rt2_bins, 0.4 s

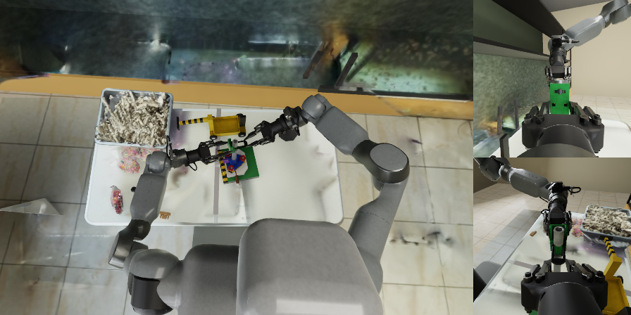R 507 10 273, -27 77 -58, 94 34 1, 31. L 483 85 271, 32 -95 -1, -95 -32 -2, 40. Camera 70 47 1388, 32 0 -95, 5 -100 1

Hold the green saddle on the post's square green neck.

0 126 135 128 128 128 128 255 128 129 128 128 128 128 255
